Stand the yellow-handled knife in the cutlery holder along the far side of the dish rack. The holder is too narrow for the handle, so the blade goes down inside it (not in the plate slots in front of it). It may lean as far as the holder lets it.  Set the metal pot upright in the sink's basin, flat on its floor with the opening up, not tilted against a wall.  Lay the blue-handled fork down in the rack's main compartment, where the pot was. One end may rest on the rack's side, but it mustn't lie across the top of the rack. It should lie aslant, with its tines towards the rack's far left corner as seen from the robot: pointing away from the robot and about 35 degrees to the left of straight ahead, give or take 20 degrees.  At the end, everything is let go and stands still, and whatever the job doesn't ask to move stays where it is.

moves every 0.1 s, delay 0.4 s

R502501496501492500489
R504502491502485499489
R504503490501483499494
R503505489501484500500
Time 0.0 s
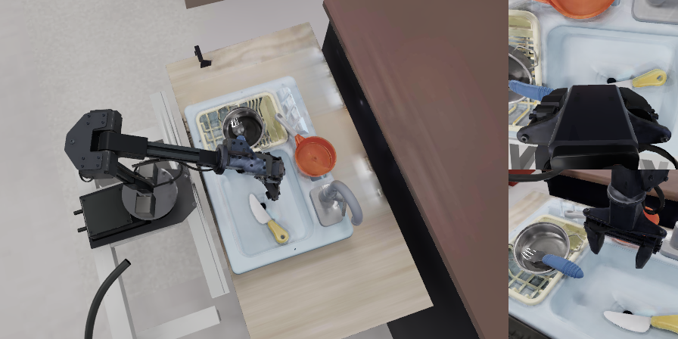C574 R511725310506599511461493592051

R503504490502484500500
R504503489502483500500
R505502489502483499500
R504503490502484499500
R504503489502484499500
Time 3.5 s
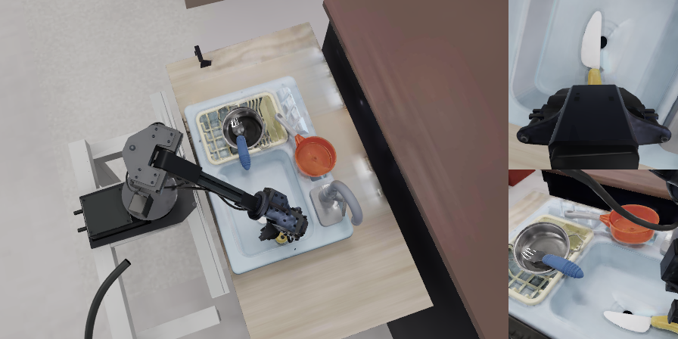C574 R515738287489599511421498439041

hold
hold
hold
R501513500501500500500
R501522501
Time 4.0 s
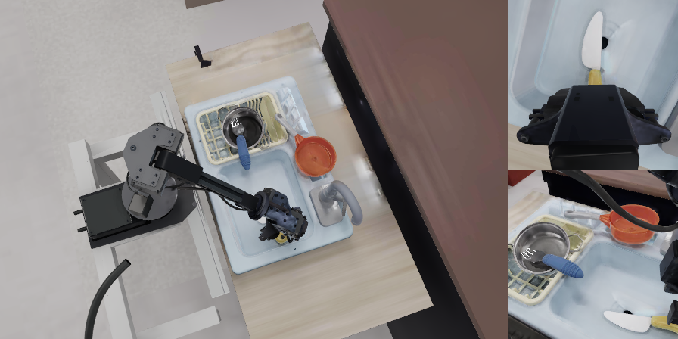C574 R514738288489599511421498438041

R499520502502501501500
R500516501
R501514501
R500513501
R500510501
R500508501
R500504501
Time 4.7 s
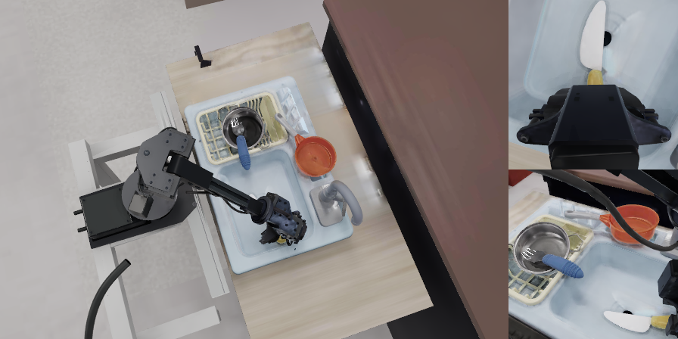C574 R515747287488599511422498437041

R501504502
R500506501
R500508501
R500506502
R500505501
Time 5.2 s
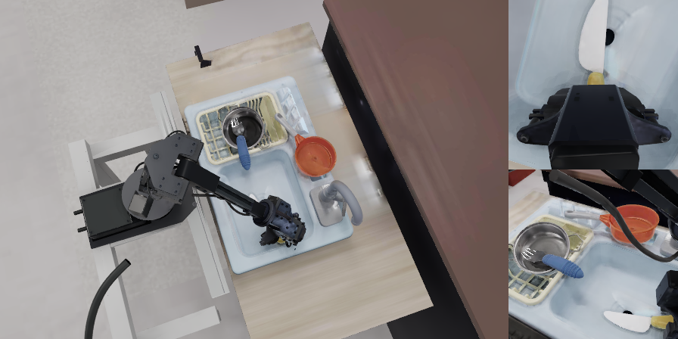C574 R515751287488599511422498437041

R500504502
R500504501
R499504502
R499504502
R499504502
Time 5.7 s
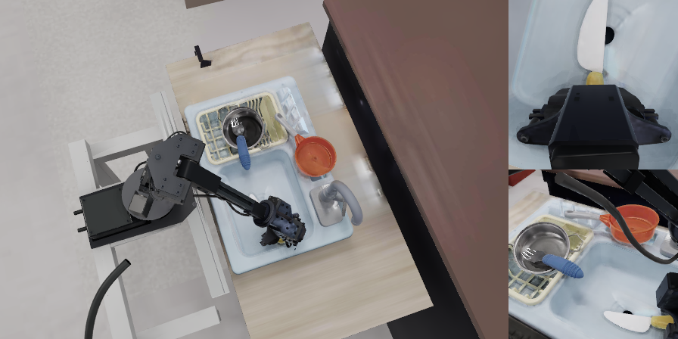C574 R515752287489599511422499437040

R499504501
R499504501
R499504501
R499503501
R499503501
R499503501
R499503501
R499503501
R499503501
R499503501
R499503501
R499500501
R499498501
R499499501500501500460
R499500501500501501460
R498500500500501501472
R498500501500500501472
R498500501501500501472
R500479497500501500490
R501457493498503499490
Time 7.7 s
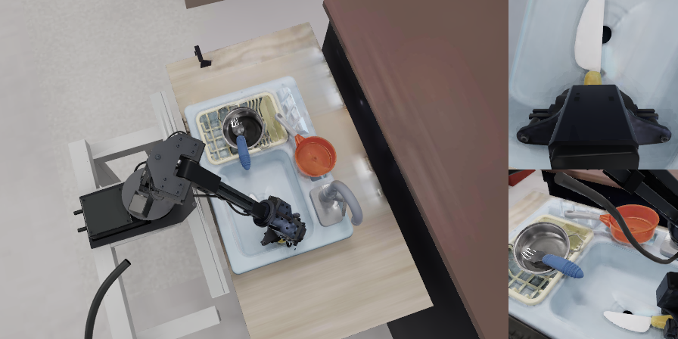C574 R516752287490599511422499437029

R503450493498502498490
R506448495498501496490
R505467495498501496490
R504484495498501497490
R502492495
R502493495
R503493495
